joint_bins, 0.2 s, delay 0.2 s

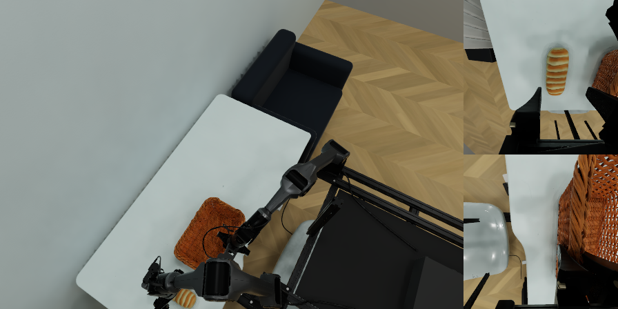R joints 71 154 -127 -14 54 -14, 214 221 66, 26 15 -95, 96 2 27, 12. L joints 28 115 -66 2 45 24, 302 467 110, -1 1 -100, 1 -100 -1, 86. Camera 70 439 1280, 25 -43 -86, -86 -50 0

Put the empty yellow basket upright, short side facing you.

128 128 127 128 129 128 0 128 129 128 128 128 128 221
